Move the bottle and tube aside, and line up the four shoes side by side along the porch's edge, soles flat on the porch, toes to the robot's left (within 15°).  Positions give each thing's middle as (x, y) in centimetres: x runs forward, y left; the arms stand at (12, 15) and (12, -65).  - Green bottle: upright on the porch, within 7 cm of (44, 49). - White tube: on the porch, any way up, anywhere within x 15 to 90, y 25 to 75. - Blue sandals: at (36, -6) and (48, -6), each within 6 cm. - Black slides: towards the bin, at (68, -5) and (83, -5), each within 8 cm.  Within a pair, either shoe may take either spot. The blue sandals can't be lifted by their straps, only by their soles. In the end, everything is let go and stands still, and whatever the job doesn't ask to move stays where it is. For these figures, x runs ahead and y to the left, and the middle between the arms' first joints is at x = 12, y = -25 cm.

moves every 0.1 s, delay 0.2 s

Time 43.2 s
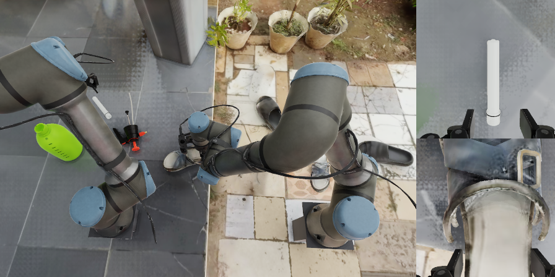C566 R482775352499600500485500599073 L348753426501600500576500565051

R477502473500513499490
R482502478500511500490
R486502483500508500490
R492501490500505500490
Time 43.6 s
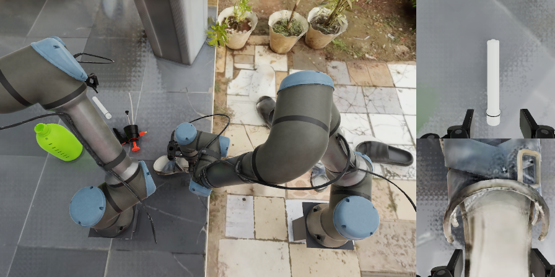C566 R473775341500600500504500600073 L348753426501600500576500565051

R496501495
hold
hold
hold
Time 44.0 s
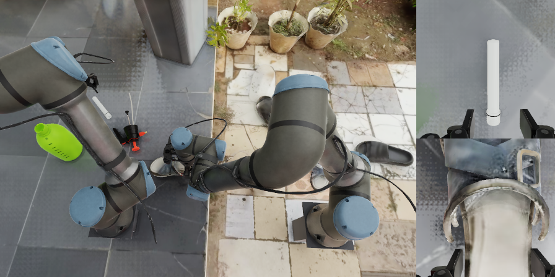C566 R470776338500600500510500599073 L348753426501600500576500565051

hold
R500506500
R500511500
R500514500
R500512500
R500510500
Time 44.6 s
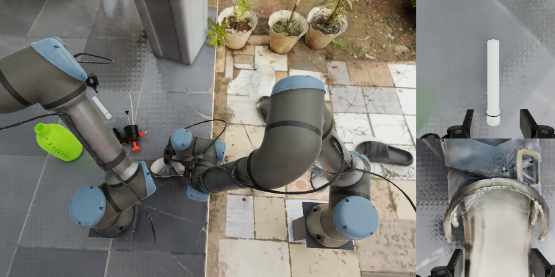C566 R470778338500600500510500599073 L348753426501600500576500565051

R500509500
R500507500
R500506500
R500504500
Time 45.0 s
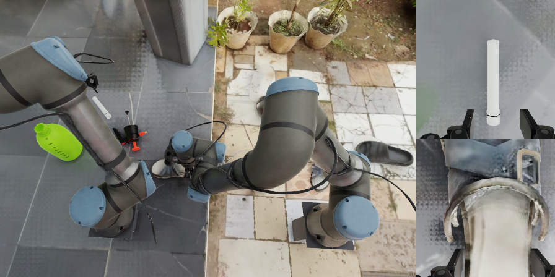C566 R470782338500600500510500599073 L348753426501600500576500565051

R500503500
R500501500500499500515
R499500500500499500515
R499499500500499500515
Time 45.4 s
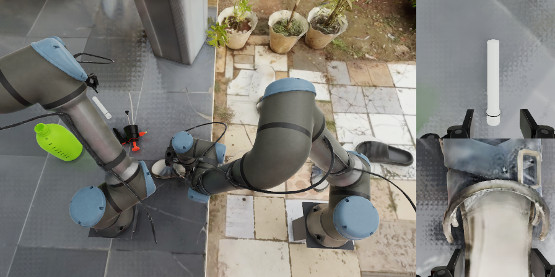C566 R470783338500600500510500599073 L348753426501600500576500565051

R500499500500500500512
R501494500
R500489500
R500477500
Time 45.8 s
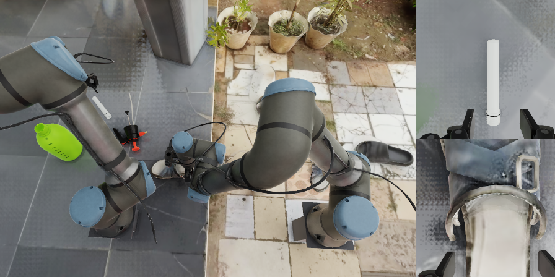C566 R470783338500600500509500600087 L348753426501600500576500565051

R500470500
R504459501500494500500
R509454502500487500500
R515459504500480500500
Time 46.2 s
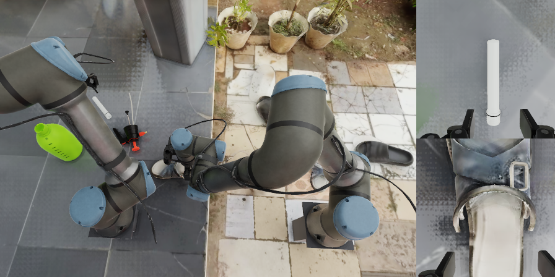C566 R470777338500600500509500600087 L348753426501600500576500565051

R517468505500478500500
R512484504500485500500
R505492502500494500500
hold
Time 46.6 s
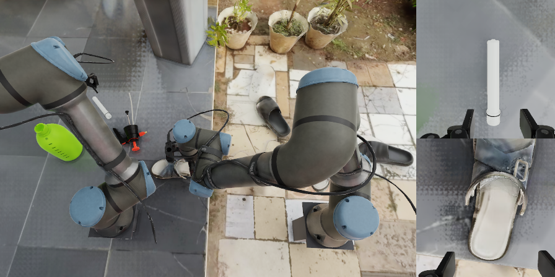C566 R475762339500600500486500599087 L348753426501600500576500565051

hold
hold
hold
R501500502
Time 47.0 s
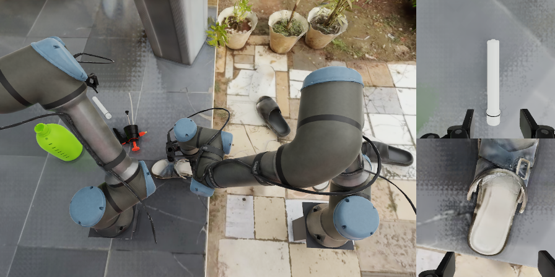C566 R475761339500600500484500599087 L348753426501600499576500565051

R503501505500499500500
R507504511500497500500
R511507517500496501500
R516510522500495500500
R520512527500494500500
R524514531500492500500
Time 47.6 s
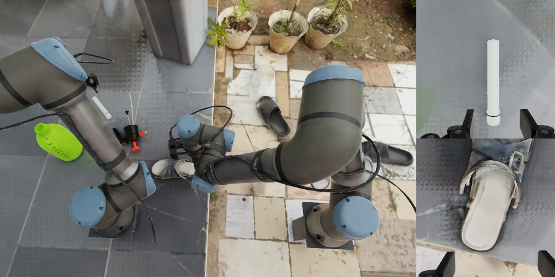C566 R478762343500600500480500598087 L348753426501600500576500565051

R529516535500491501500
R534518538500491500500
R539519540500490500500
R543520541500489500500
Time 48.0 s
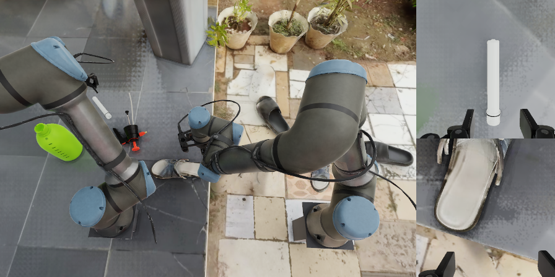C566 R487767355499600500471500596087 L348753426501600500576500565051

R548521542500488501500
R552522542500488500500
R557523541500487500500
R562524538500486500500
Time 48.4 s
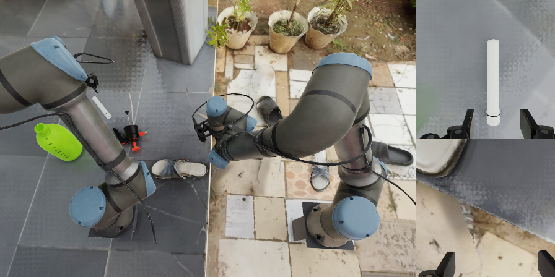C566 R502774370498600500458500591087 L348753426501600500576500565051

R566524536500486501500
R569524533500486500500
R572523530500485500500
R575524526500485500500
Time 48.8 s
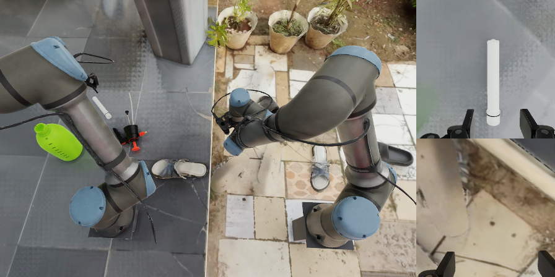C566 R525782385498600500443499582087 L348753426501600500576500565051

R577523522500485500500
R577523517500485500500
R578522512500485500500
R578522507500485500500
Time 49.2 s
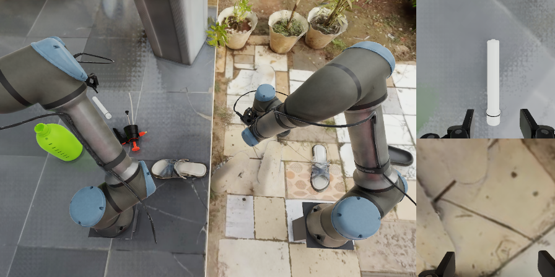C566 R551790394498600500429499570087 L348753426501600499576500565051

R578521502500485500500
R576521497500485500500
R573519493501486500500
R570518490500486499500
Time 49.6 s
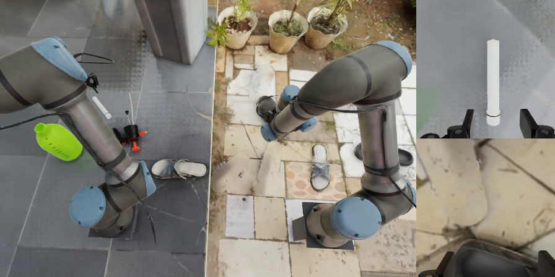C566 R576796397498600499418498557087 L348753426501600499576500565051

R567517487500486499500
R564517484500487499500
R559515481500488500500
R555514479500489500500
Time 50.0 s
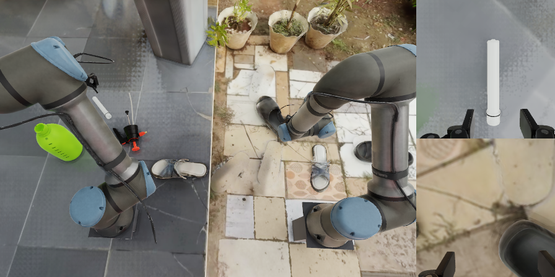C566 R605803394498600500408499540087 L348753426501600499576500565051

R550512479500489499500
R545512478500490499500
R540510479500491499500
R535509480500492500500
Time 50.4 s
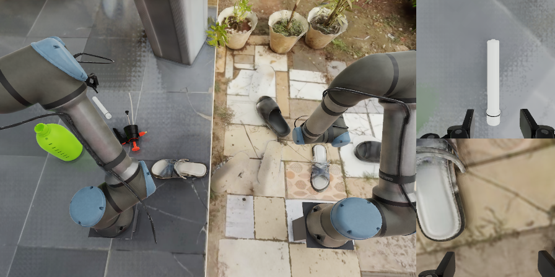C566 R625808387499600500404499526087 L348753426501600499576500565051

R530508482500493500500
R524507484500494500500
R519506486500495500500
R513504489500496500500
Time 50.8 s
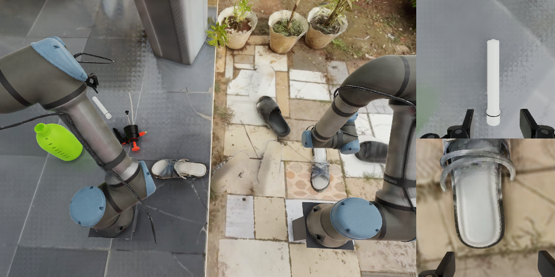C566 R638811381500600500401500517087 L348753426501600499576500565051

R508503493
R503502496
R500501498
hold
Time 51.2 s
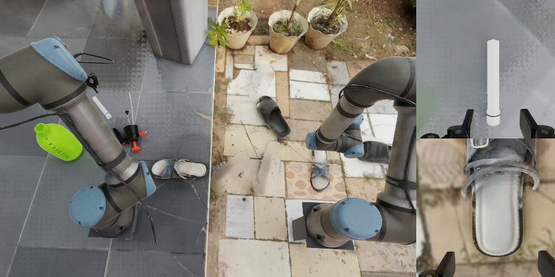C566 R642812378500600500401500512087 L348753426501600499576500565051

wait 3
R499503495
R497506491
R496509488499501500500
R496509488
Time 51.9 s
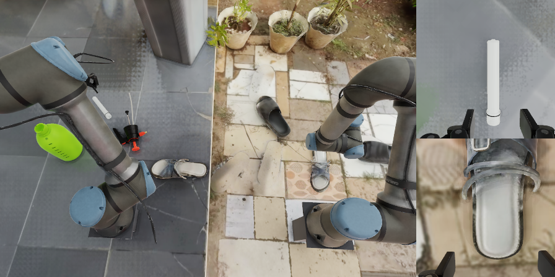C566 R642813377500600500401500512087 L348753426501600500576500565051

R497509488
R497509488500501500500
R497510490
R497511490
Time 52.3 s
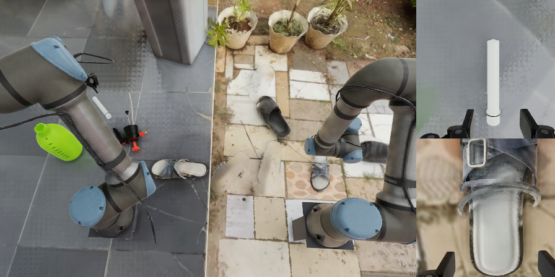C566 R641816372500600500401500513087 L348753426501600500576500565051

R498513493
R498514495
R499513499
R500512500
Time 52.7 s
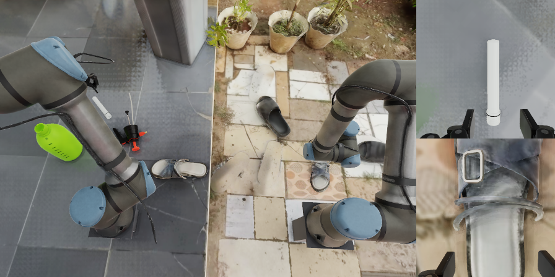C566 R640820369499600500401500514087 L348753426501600500576500565051

R501510501
R501509501
R500507501
R500506501
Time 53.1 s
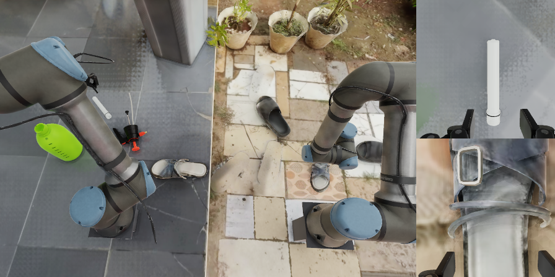C566 R640824369499600499401500514087 L348753426501600500576500565051

R500504501
R501503501
R500501501500501499460
R500500501500501499460
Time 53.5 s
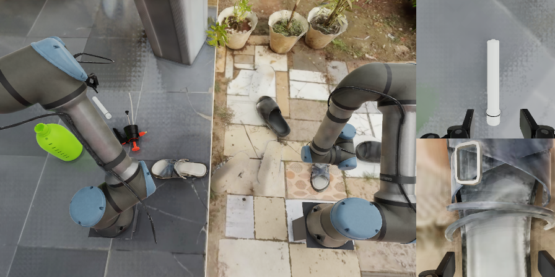C566 R640826369499600499401500514087 L348753426501600500576500565051

R500499501500501500460
R501499500500500500460
R501498500500500500460
R501499500500500500460
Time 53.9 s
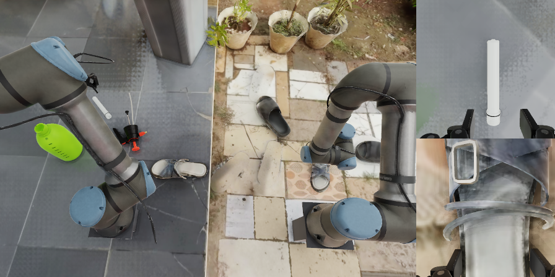C566 R639826369500600499401500515073 L348753426501600500576500565051

R501498500500500500460
hold
R500492501
R500485501
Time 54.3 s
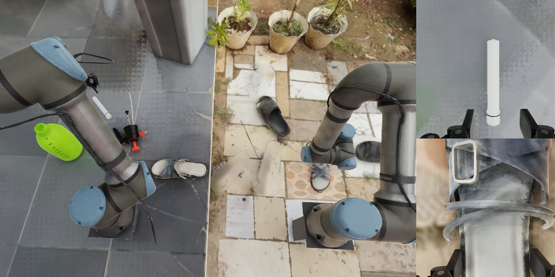C566 R640826368500600499401500515073 L348753426501600500576500565051

R499470501500503500490
R498461501500507500490
R485450502501515500490
R473448502501520500490
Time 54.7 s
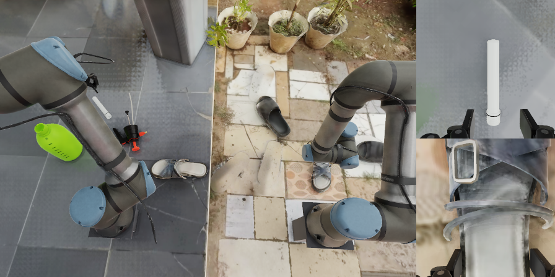C566 R639820368500600499401500517073 L348753426501600500576500565051

R462447502500523500490
R460450502500522500490
R457451501500522500490
R457451501501523499490
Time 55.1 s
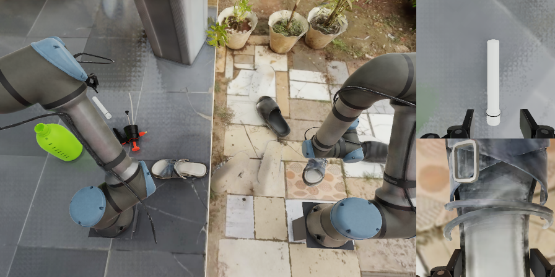C566 R629801368500600499408500540073 L348753426501600500576500565051

R457451501500523499490
R457451502500523499490
R463458502500522500490
R469464502501523500490
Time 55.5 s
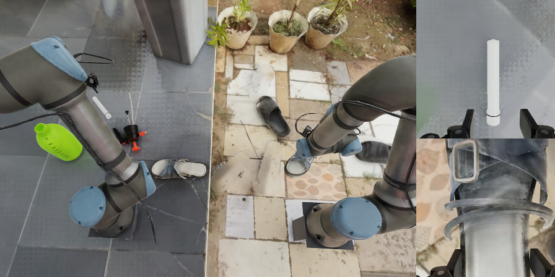C566 R614784368500600499424501564073 L348753426501600500576500565051

R483480500501514500490
R493491500501506500490
hold
hold
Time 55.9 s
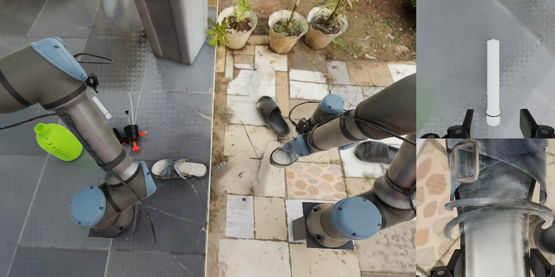C566 R604773369500600500440500580073 L348753426501600500576500565051

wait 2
R498500502
R490500507500502500490
R479501514500504500490
R466501522500506500490
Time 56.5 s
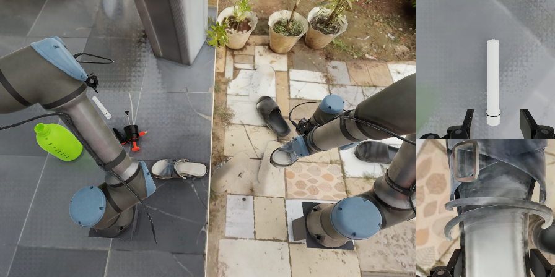C566 R603773369500600500440500580073 L348753426501600500576500565051

R455502526500508501490
R443502529500509501490
R433502529500511501490
R422502528500511500490
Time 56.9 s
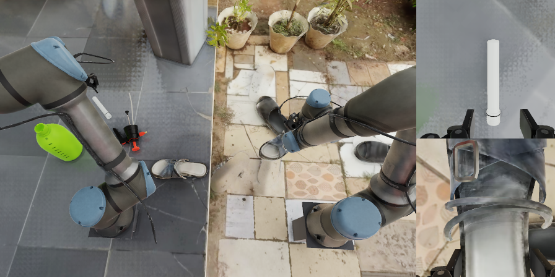C566 R591773376500600500447500585073 L348753426501600500576500565051

R414502524500513500490
R406503519500513500490
R401503513500514500490
R397503506500514500490
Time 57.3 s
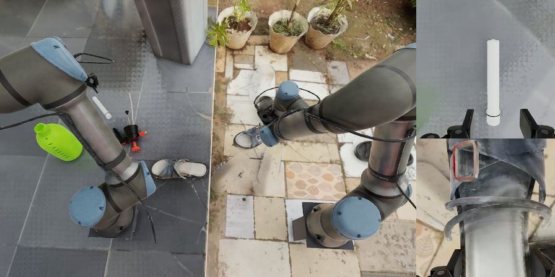C566 R563774386500600500460500592073 L348753426501600500576500565051

R396502497500514500490
R397501489500513501490
R401501482500513500490
R407501477500512500490
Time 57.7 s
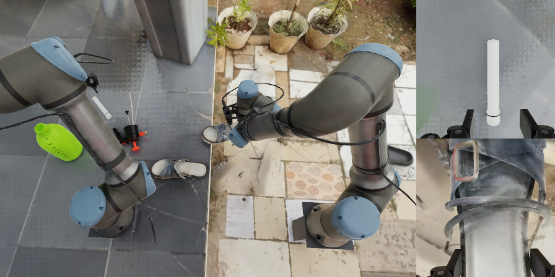C566 R530775388500600500475500597073 L348753426501600500576500565051

R414502473500512500490
R423501471500510500490
R434501471500509500490
R447500474500507500490
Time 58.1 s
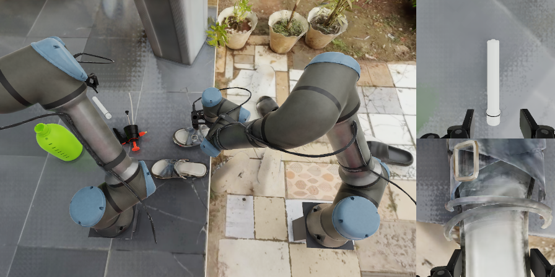C566 R493776379500600500492500600073 L348753426501600500576500565051

R462501479500505500490
R476500487500503500490
R489500494
R496500499
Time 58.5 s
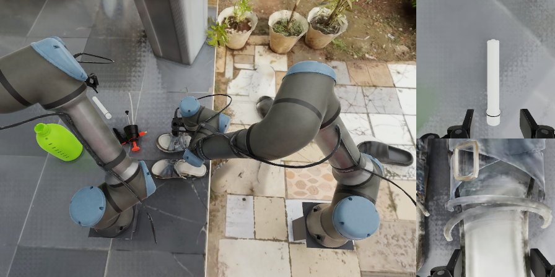C566 R475776370500600500500500600073 L348753426501600500576500565051

hold
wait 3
R499505499
R499510499
R499513499
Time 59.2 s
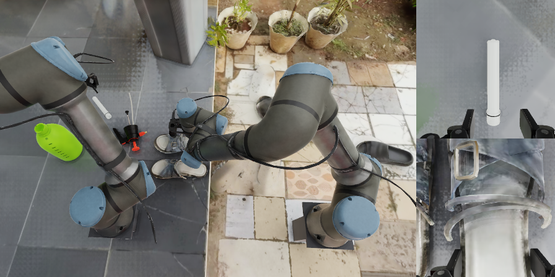C566 R473776369500600500501500600073 L348753426501600500576500565051

R499512500
R499510500
R499509500
R500507500
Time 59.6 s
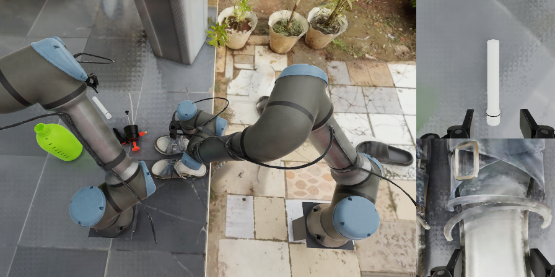C566 R473780369500600500501500600073 L348753426501600500576500565051

R500506500
R500504500
R500503500
R499501500499500500514
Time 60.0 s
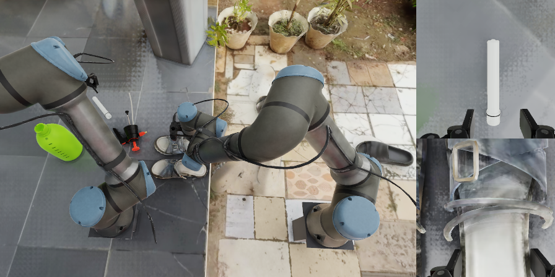C566 R473783369500600500501500600073 L348753426501600500576500565051

R500500500499500500514
R500500500499500500514
R501500500500500500511
R500493500
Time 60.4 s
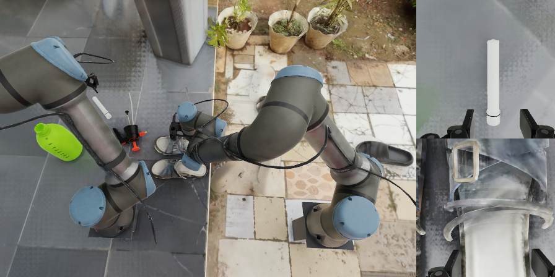C566 R473783369500600500501500600082 L348753426501600500576500565051

R500486500
R500471500500502500500
R500462500
R509451504500511500460
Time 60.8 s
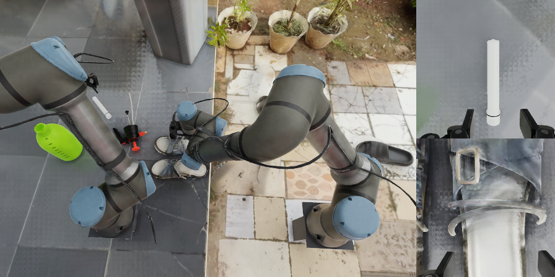C566 R473780369500600500501500600087 L348753426501600500576500565051

R517447508500517500460
R529447514500524500460
R533450516500523500460
R532460515500523500471
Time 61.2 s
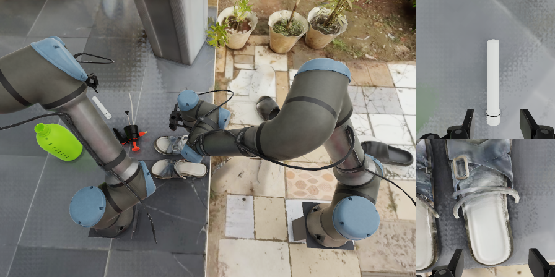C566 R477763371500600500516500599064 L348753426501600500576500565051

R527466512500522500481
R515482506500514500492
R507491503500506500500
hold
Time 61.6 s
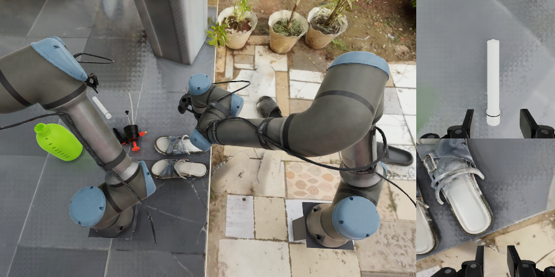C566 R486750375501600500540500592028 L348753426501600500576500565051

hold
R501502502
R504508509502501500500
R509519520505503500500
R515530530509504499500
R522539539511505499500
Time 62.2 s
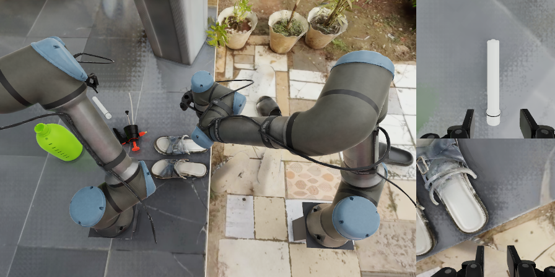C566 R489750378500600502545498589028 L348753426501600500576500565051

R529544545513506498500
R537548550515508498500
R545549551517509498500
R553549551518509498500
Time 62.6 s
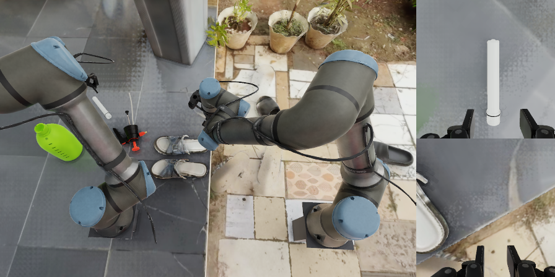C566 R495761390501599514550488586028 L348753426501600500576500565051

R561547548518510497500
R568544544519511496500
R574539539519512496500
R579533532519512496500
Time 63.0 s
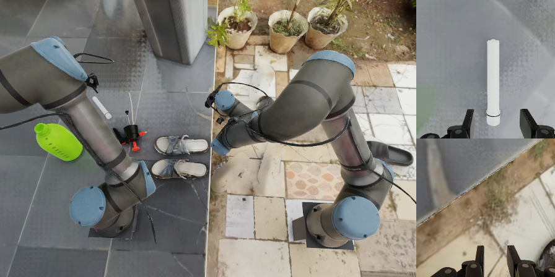C566 R516781411508592538560465572028 L348753426501600500576500565051

R581527525518513496500
R581521517518513495500
R579515510517512495500
R576510504516511496500
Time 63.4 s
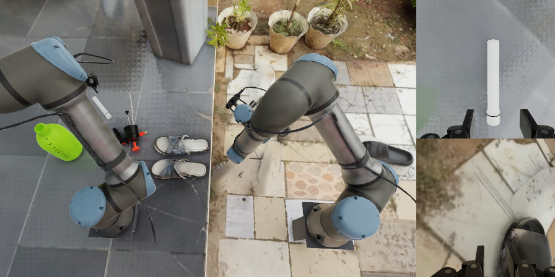C566 R540791422518582555566449555028 L348753426501600500576500565051

R569506499514511497500
R560503496511510497500
R549501494509508497500
R537500494507505497500
